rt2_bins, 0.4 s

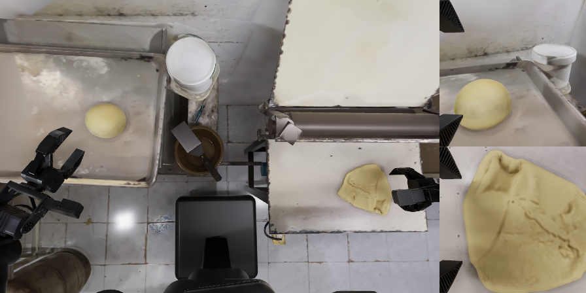R 238 -678 20, 0 -3 -100, 99 15 0, 103. L 404 397 261, 84 -31 -46, -43 16 -89, 103. Camera 302 7 931, 11 -2 -99, 0 -100 2

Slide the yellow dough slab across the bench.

0 128 121 116 128 128 128 0 128 128 128 128 128 128 1
